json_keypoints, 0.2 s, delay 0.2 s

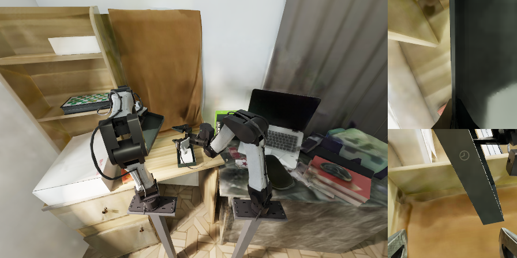R 290 162 183, 27 96 4, 9 -7 99, 79. L 274 355 229, 38 16 -91, -13 -96 -23, 2. Camera -323 7 652, 82 7 -57, 6 -100 -3
{"right": {"points": [256.8, 47.2, 178.0, 285.6, 165.9, 134.0, 294.0, 159.1, 232.2]}, "left": {"points": [228.4, 335.6, 338.2, 272.9, 344.8, 226.6, 275.8, 365.8, 231.6]}}

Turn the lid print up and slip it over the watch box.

{"right": {"points": [283.9, 60.4, 185.6, 298.5, 184.4, 150.5, 279.6, 174.6, 247.0]}, "left": {"points": [228.4, 335.5, 338.3, 273.1, 345.4, 226.9, 275.8, 365.0, 231.6]}}
